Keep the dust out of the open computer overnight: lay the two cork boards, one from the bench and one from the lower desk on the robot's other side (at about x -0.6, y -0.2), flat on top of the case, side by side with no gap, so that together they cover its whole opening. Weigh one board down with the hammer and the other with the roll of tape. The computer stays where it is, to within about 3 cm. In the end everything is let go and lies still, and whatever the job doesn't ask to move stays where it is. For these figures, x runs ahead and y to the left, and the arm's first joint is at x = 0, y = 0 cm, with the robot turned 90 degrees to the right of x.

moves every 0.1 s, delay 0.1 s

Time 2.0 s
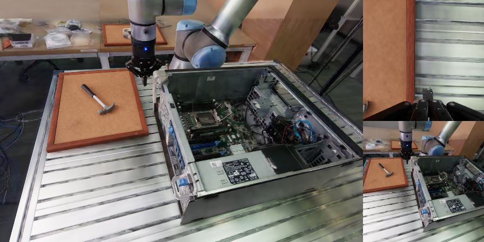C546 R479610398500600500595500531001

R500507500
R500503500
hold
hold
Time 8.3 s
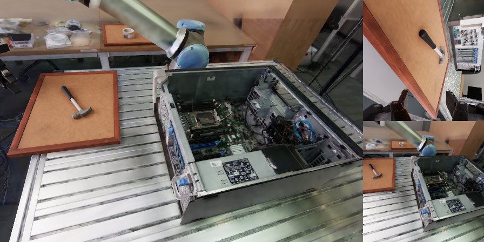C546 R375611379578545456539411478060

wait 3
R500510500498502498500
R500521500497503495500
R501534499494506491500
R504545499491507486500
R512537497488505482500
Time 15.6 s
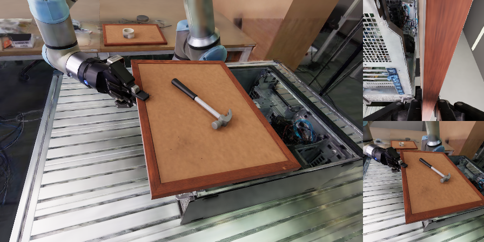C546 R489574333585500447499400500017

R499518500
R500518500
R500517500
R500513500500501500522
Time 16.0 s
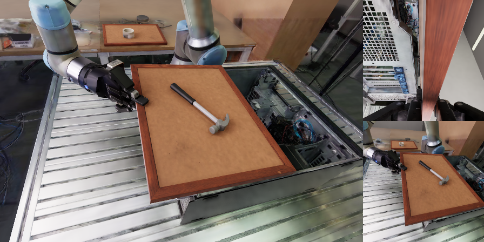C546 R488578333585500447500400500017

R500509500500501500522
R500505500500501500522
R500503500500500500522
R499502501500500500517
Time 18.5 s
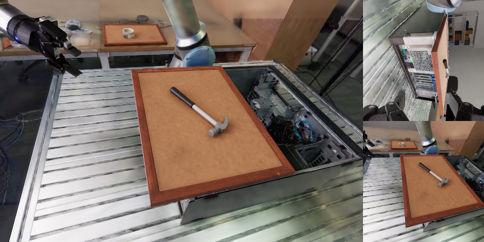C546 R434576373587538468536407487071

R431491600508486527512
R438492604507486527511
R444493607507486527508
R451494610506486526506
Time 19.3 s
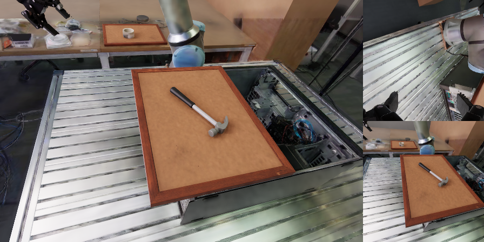C546 R408574424567574492573433492088

R475498618502487524500
R479498618501487524500
R481498618501487524500
R488498619500487523500
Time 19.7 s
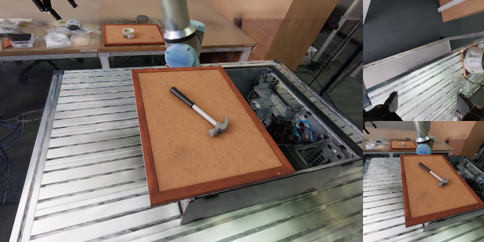C546 R402574453551586499586449500088

R494498619500487523500
R505498618499486521500
R513498618499486521500
R525498615498486519500
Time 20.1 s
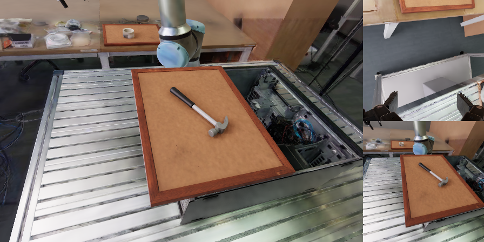C546 R400574481534594503593465510088

R533499613498487518500
R544499609498487516500
R552500605498487515500
R560500601498488513500
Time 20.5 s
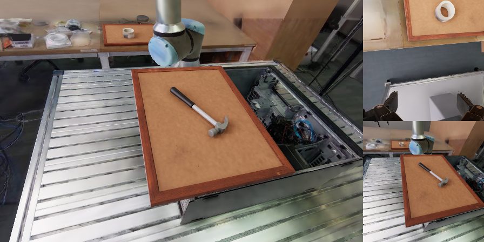C546 R407574505522598503595478520088

R565501598498488512500
R569501595497488511500
R570501594497488511500
R567500588497489510500
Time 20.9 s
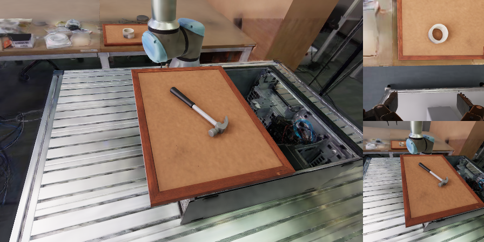C546 R422574529511599503595488530088

R563500582497490510500
R552500567498491508500
R542500555498493507500
R528500537499495504500
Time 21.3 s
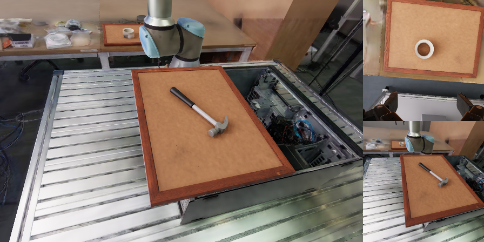C546 R437574549503600501592497538088

R517500523499497503500
R509499513
R504499506
R501499503
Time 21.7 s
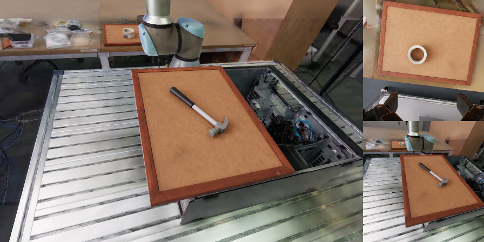C546 R442574556500600500591500541088

hold
hold
hold
hold
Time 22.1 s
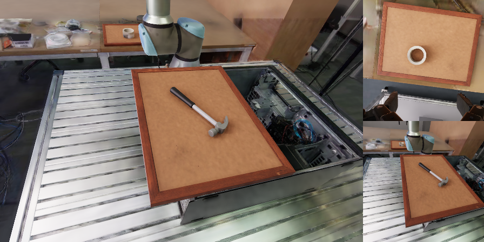C546 R442574556500600500591500541088

hold
R503506510500499500494
R505511519500497500494
R511521539500495500483
R515529555501492500483
R520538572501490500473
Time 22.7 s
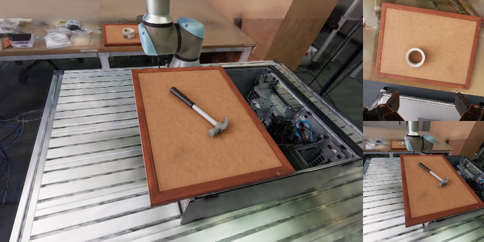C546 R444577562500600499590500544082

R523545584501488500474
R526549592500487500468
R528552596500487500471
R528553598500487500467
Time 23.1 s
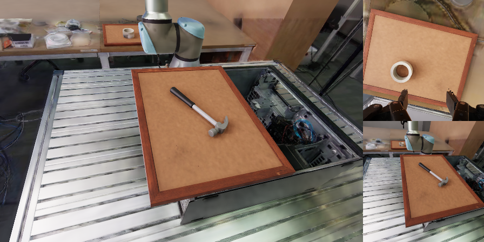C546 R449588582500600500585500553056

R529554599500486500471
R529555600500486500467
R529555600500486500472
R527560595500487500471
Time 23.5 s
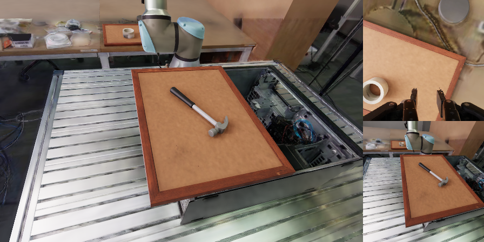C546 R456601606500600499578501562028

R526565591500488500476
R521569577501491500483
R518572565501493500487
R513565548501496500494
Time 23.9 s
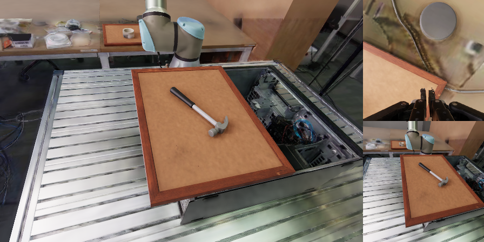C546 R461614625500600499573501568005

R509557535
R506540522
R504525513
R502514507
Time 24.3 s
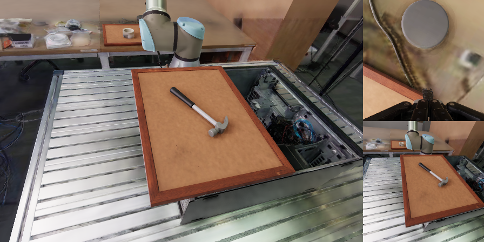C546 R463628635500600500571500570001

R502507503
R501503501
hold
hold
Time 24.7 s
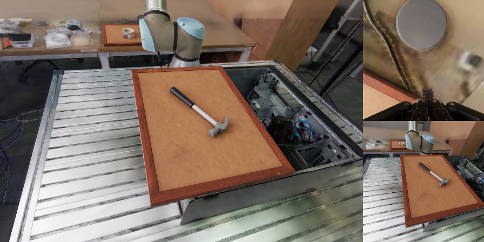C546 R463631636500600500571500570001

R500497499
R500497499
R499498499
R499498499
R499498499
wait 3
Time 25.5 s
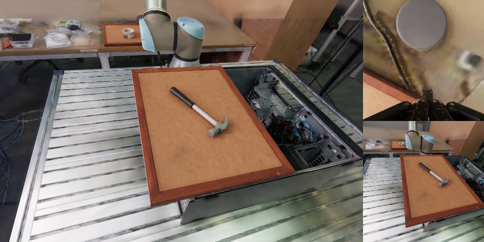C546 R464630635500600500571500570001

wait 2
R500510500
R500520501
R501531500
R501540499
R503535495
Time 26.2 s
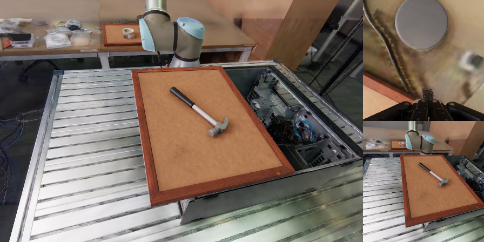C546 R463634636500600500571500570001

R506528491
R508519488
R509512486
R511507486
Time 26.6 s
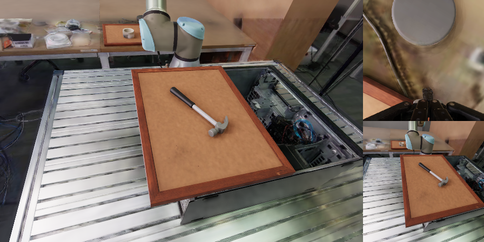C546 R464641633500600500571500570001

R511502487
R516501483
R521501478
R527501472
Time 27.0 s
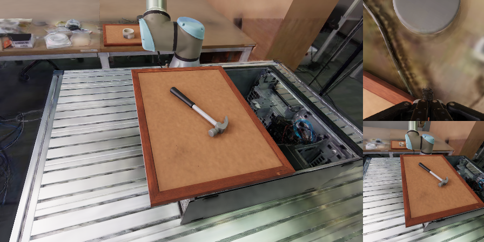C546 R467642629500600500571500570001

R531501468
R533501465
R534501463
R534501461
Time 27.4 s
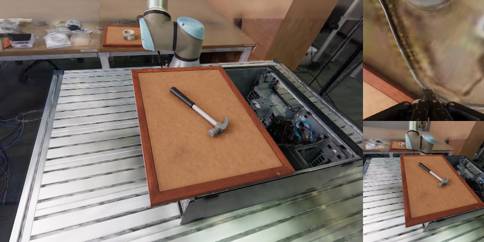C546 R474642621500600500571500570001

R533501460
R532501458
R531500458
R529500457
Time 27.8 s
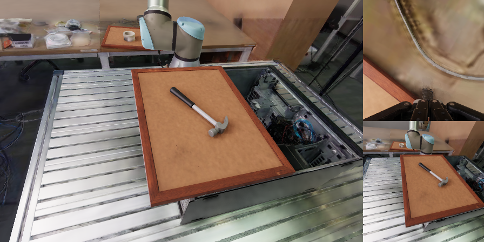C546 R482642612500600500571500570001

R528500456
R527500455
R526500455
R524500454
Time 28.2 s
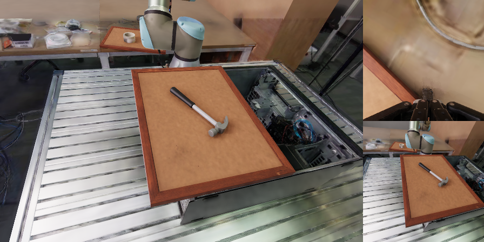C546 R488642601500600500571500570001

R523500454
R522500453
R521500452
R518500455
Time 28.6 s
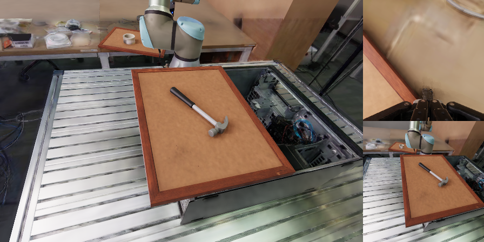C546 R493642590500600500571500570001

R516500458
R512500469
R508500480
R505500489
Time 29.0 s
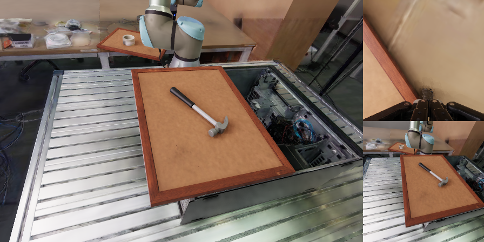C546 R496642581500600500571500570001

R503500495
R502500498
R502500499
hold
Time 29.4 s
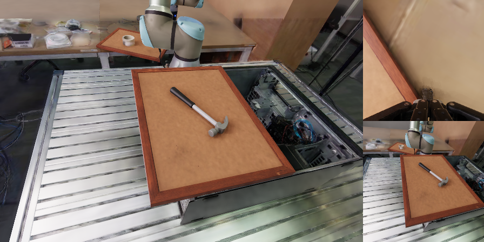C546 R497642579500600500571500570001

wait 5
R500489501500500499500
R500478502501500498500
R500456502502500497514
R499439503504500496505
R491426493507500492512
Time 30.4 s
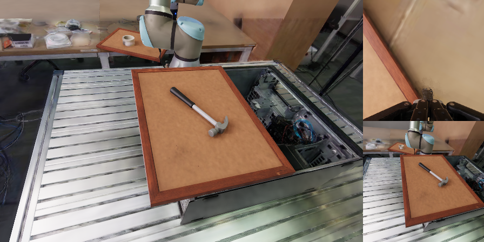C546 R498635580501600501571498570001

R483419483510500490512
R467434462514501486510
R453451443517502483512
R442471429519503480518
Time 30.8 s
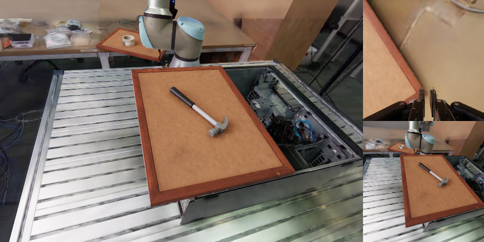C546 R493618575511599510571485569013

R435485420520504479516
R432494415520504479518
R431498413521504479516
R431500412521504479518
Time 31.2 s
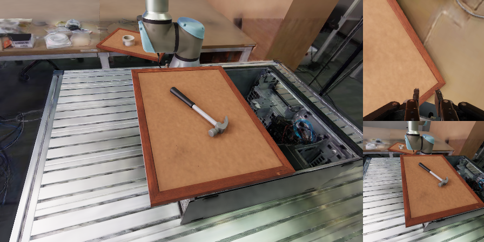C546 R479614558526594523569465564027

R430501411521503478515
R430502411521503478518
R430503410520503477515
R431508413522503475516
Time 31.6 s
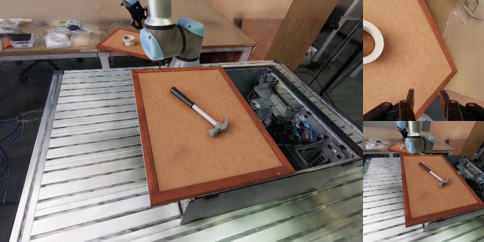C546 R460615535546581538561441553044

R432514415523502474514
R440524426524501473510
R447532436524500472508
R460533451521500476500
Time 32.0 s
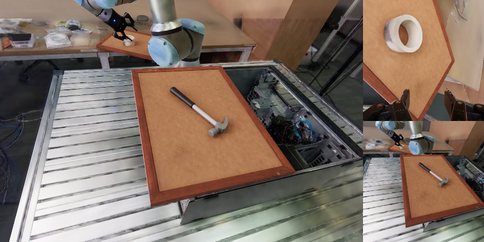C546 R445619515563561549547421538058

R470533464518499480500
R481524477512499486500
R489516486508499491500
R494509492504499495500
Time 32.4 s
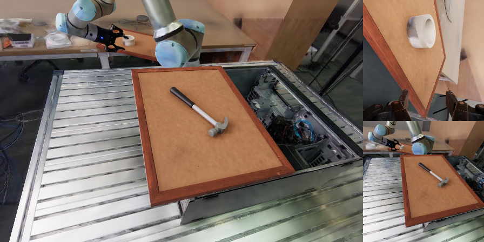C546 R438626507571543556534410527059

R497505496502499497500
R499503498
R499502499
hold
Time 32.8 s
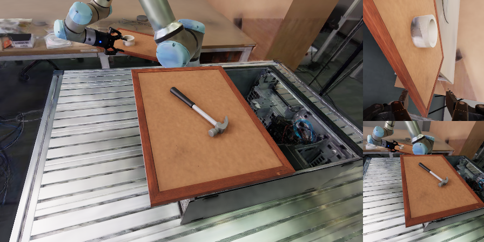C546 R437627507571541557532409526059

hold
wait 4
R502505501502500497500
R503510502505499494500
R505520504510498488500
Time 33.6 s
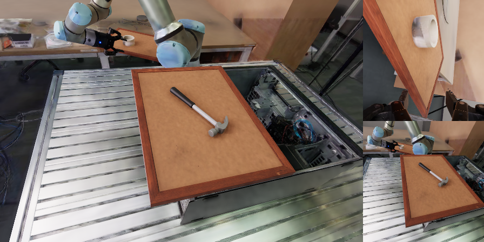C546 R437628507571540558530408525059

R507529505514496484500
R511535511518494480500
R516538516520492478500
R521533523518490481500
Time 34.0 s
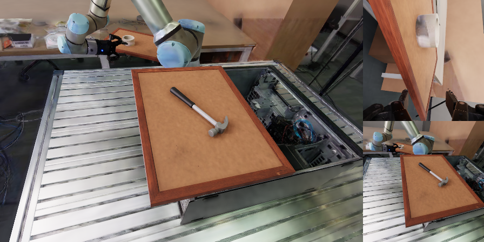C546 R439633508574524563519403516059

R526526529515489484500
R526518530511490488500
R526512530508490492500
R520507522505493495460
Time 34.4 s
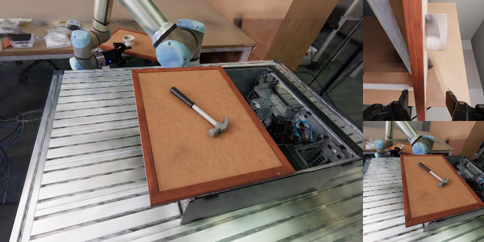C546 R445640515570503572503400502059

R513504514503495497460
R508502508501498498460
R504501504
R503500502500500499460
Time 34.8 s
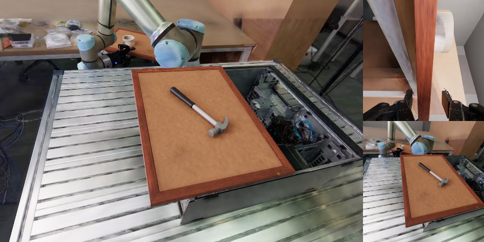C546 R448641518567500574500400500032

R502499501500500500468
R501499500500500500481
R501499500500500500481
R500491500500500500483
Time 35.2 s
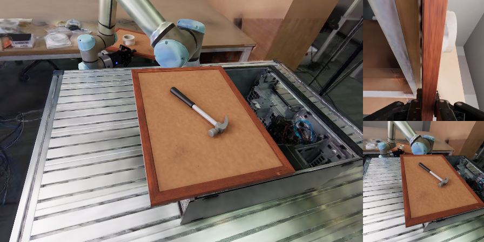C546 R449641519567500574500400500017

R499483500500500500483
R499476500500500500483
R499473500
R499478500
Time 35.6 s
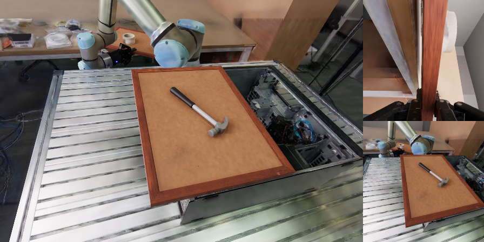C546 R449637519567500574499400500017

R499485500
R499491500
R499495500
R499497500
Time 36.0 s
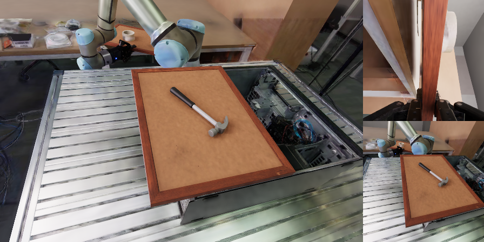C546 R449634519567500574499400500017

R499498500
hold
hold
hold
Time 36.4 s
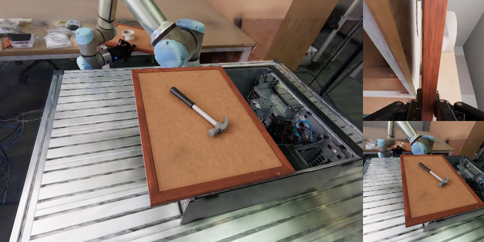C546 R448633519567500574500400500017

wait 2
R497489497
R494479495
R489457490
R484439486
R478422479500498500490
R473410473500497500490
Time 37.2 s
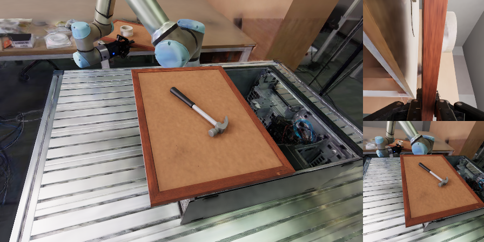C546 R446625517567500574500400500017

R467406462500494500490
R463406453500492500490
R459414440500488500490
R455422430500485500490
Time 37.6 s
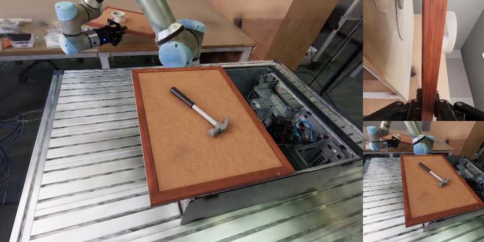C546 R438603509564500577499400500017

R452434419500482500490
R450444412500480500490
R449451407500479500490
R448456404500478500490
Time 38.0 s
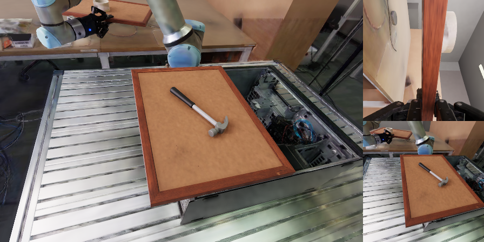C546 R425585488551500586499400500017

R451459401500477500490
R453461399500477500490
R461463395500476500490
R467465393500475500490
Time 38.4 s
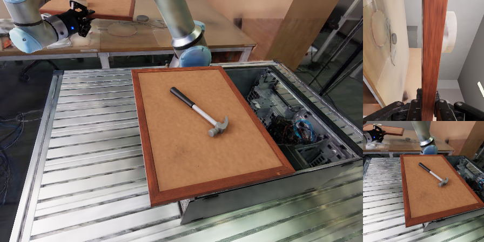C546 R413575464533500594500400500017

R478468390500474500490
R487470388500474500490
R500473387500474500490
R510476386500474500490
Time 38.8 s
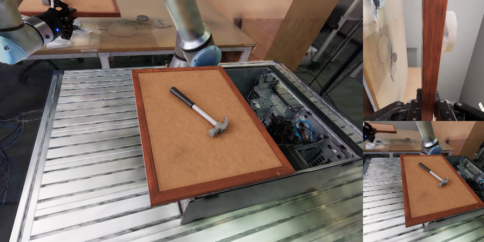C546 R408568441515500599500400500017

R522480387500474500490
R531482389500474500490
R541485392500474500490
R548487394500475500490
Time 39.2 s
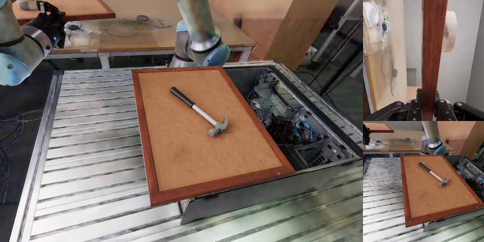C546 R413562411491500600500400500017

R556488398500475500490
R562489401500475500490
R568491405500475500490
R573493409501475500490
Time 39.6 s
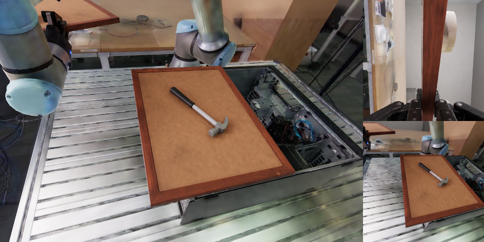C546 R427559386470500596500400500017

R579495414501475500490
R584496418501475500490
R589497424500475500490
R593498429500475500490
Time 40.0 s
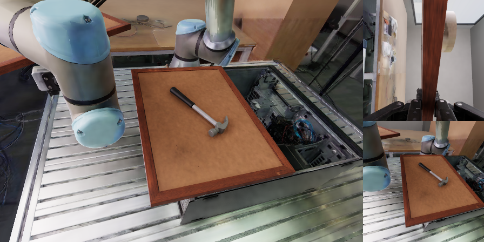C546 R443558368454500589500400500017

R597500435500476500490
R601501440500476500490
R605502448501477500490
R608502455501478500490
